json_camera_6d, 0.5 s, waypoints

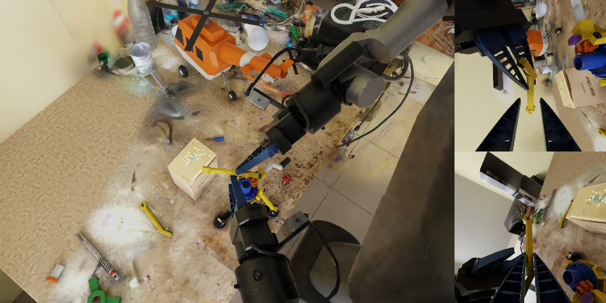R 29 37 572, -77 64 4, -5 -11 99, 10. L 10 67 553, -23 -78 58, -9 61 78, 28. Camera 733, 0 -48 -88
{"right": {"position": [0.029, 0.037, 0.572], "rotation": [-0.639, -0.760, -0.117, -0.046, -0.114, 0.992], "gripper": 0.010}, "left": {"position": [0.010, 0.067, 0.553], "rotation": [0.969, -0.133, 0.211, -0.087, 0.613, 0.785], "gripper": 0.028}}

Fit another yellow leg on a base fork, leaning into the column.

{"right": {"position": [0.029, 0.037, 0.572], "rotation": [-0.639, -0.760, -0.117, -0.047, -0.113, 0.992], "gripper": 0.000}, "left": {"position": [0.003, 0.044, 0.569], "rotation": [0.971, -0.113, 0.211, -0.102, 0.602, 0.792], "gripper": 0.024}}
